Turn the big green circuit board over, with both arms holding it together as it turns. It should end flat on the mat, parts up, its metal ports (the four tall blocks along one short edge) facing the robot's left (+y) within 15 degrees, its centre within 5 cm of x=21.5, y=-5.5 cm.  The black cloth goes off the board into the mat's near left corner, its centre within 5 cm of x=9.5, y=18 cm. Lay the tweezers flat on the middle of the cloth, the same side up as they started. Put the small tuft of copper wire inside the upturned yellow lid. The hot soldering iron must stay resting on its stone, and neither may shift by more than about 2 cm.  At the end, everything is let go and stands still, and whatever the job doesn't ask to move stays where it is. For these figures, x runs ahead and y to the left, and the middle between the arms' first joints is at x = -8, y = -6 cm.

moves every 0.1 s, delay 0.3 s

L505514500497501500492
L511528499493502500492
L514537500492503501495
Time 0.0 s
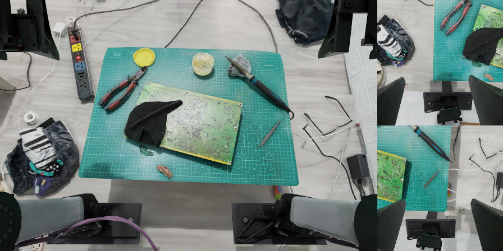C569 R570578320500587550600500500087 L433579321499588548600500501087

L516537500493503501492
L515535499493502502492
L514534498493502502495
L514535499494502502491
L514536500493501502491
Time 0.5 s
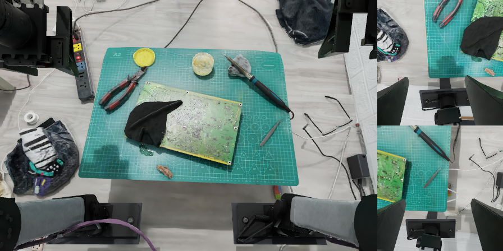C569 R570578320500587550600500500087 L438595320503594535600499495072

L514537500492501502495
L514538501492502502492
L514542501491502502492
L515543501490502502495
L515542501490502502492
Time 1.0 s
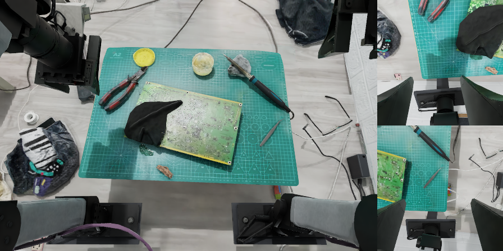C569 R570578320500587550600500500087 L445611319503597524600499491060

L515542501491502502492
L514539501491502502495
L509528500494501502500
L509523501495501502500
L509519502496501502500
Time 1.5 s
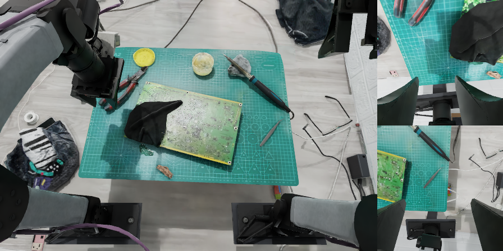C569 R570578320500587550600500500087 L451628318502600509599499486048

L510520502496501501500
L509519501496500501500
L507515501497500501500
L507513501
L506512501498500501500
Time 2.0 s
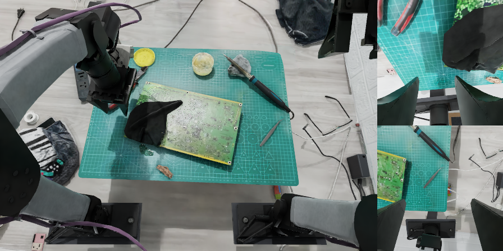C569 R570578320500587550600500500087 L455636318502600502599499484048

L506511501
L506512502498501501500
L506511502
L504509501
L503506501
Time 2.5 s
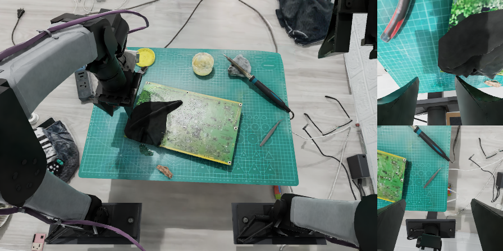C569 R570578320500587550600500500087 L457640318501600499599499484048

L502504501
L502504502
L502504502
L502504502
L501503501
L500502500
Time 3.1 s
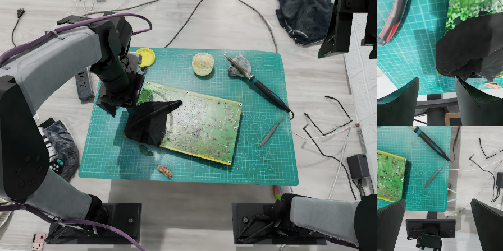C569 R570578320500587550600500500087 L458641318501600499599499483048

hold
hold
hold
hold
L501506501
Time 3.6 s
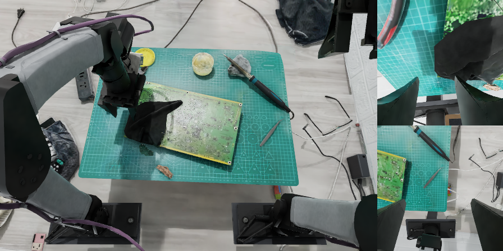C569 R570578320500587550600500500087 L458642318501600499599499483048

L502511502
L502513500
L501511499
L501507500
L501507500
L500508500
L500508499
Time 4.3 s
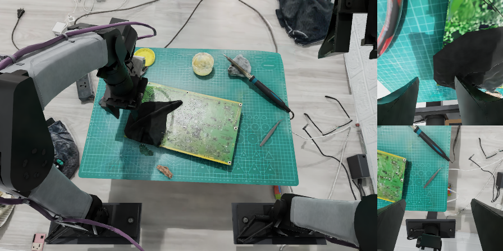C569 R570578320500587550600500500087 L459646319500600499599499483048

L500508499
L500507499
L500507499
L500507498
L500507498
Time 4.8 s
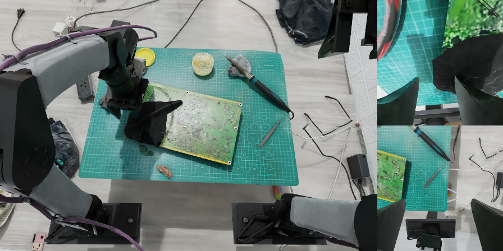C569 R570578320500587550600500500087 L459647319501600499599499483048

L499507499
L500507498
L500507498
L500507498
L499507498
L499507498
L500507499
L500507498
L500507498
L499507498498500500460
L499507498498500500460
L496507499499500502470
L495507499499500502490
L496506499499500501492
L496505499498500501492
L497505499499500501492
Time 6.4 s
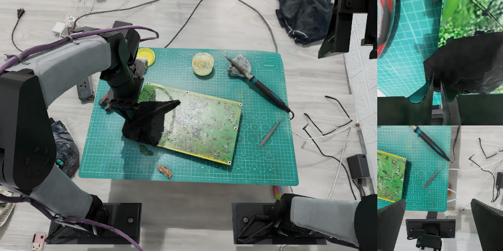C569 R570578320500587550600500500087 L460648319501600499598498483009

L497494499
L497481499
L497482500
L498484506
L500487510504500499492
L500487509503500499492
L500487508503500499492
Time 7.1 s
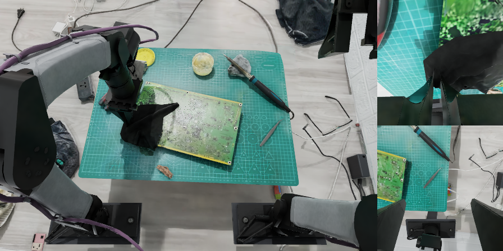C569 R570578320500587550600500500087 L459646316500600495599499483009

L500488508503500499492
L500491506
L500493504
L500495502
L500496501
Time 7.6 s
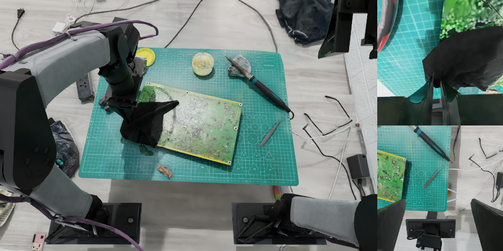C569 R570578320500587550600500500087 L459645318500600497599499483009

L500497501
L500497501
L500498501
hold
hold
hold
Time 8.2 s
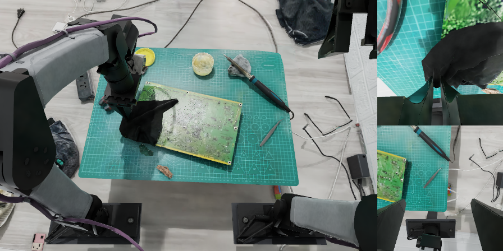C569 R570578320500587550600500500087 L459644319500600498599499483009

hold
L490500489499492500492
L480500478498485500492
L471501467497478500492
L471505462495475500492
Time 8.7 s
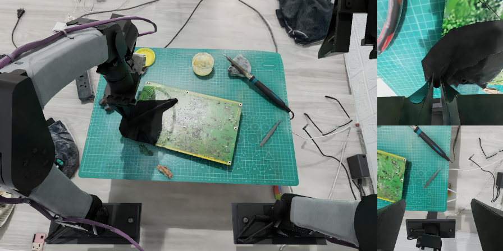C569 R570578320500587550600500500087 L458643319500600499599499484009

L472508461494475499492
L474509462494476499492
L476511463494479499492
L479513465494481499492
L481516467494484499492
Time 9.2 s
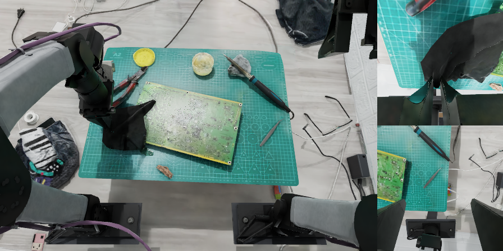C569 R570578320500587550600500500087 L445642308501600498599500513009

L483517470495487499492
L491514479496492499492
L492514482497494499492
L492515483498495499492
L491515481497496499492
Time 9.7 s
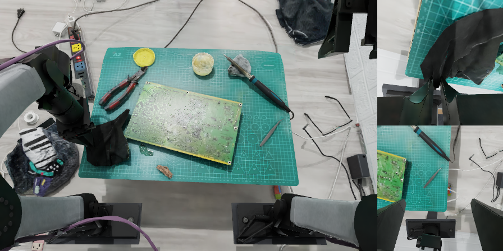C569 R570578320500587550600500500087 L435644297502600494594500534009

L496512485497498499492
L497512487497499499492
L497512488
L496512487498498499492
L497511487498498499492
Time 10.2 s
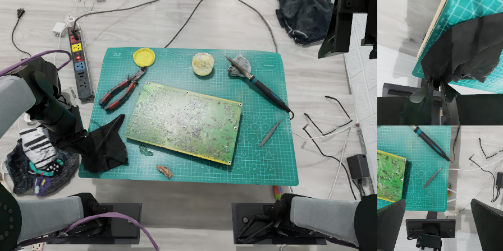C569 R570578320500587550600500500087 L432647293502600494592500539009

L497511487497498499492
L498511488497499499492
L499511489497499499492
L501510490
L502509492
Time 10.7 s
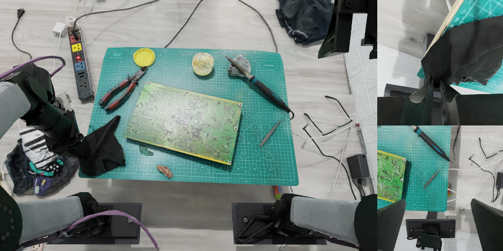C569 R570578320500587550600500500087 L429648291503600494591500542008

L502508493
L502508493
L502506493
L501505495
L501503498
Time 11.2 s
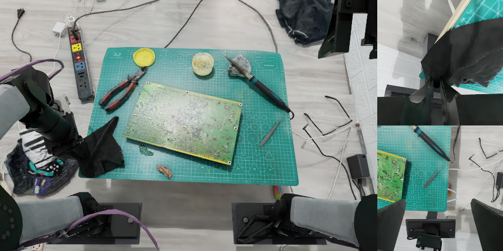C569 R570578320500587550600500500087 L429649290503600494590500543008

L500502499
hold
hold
hold
hold
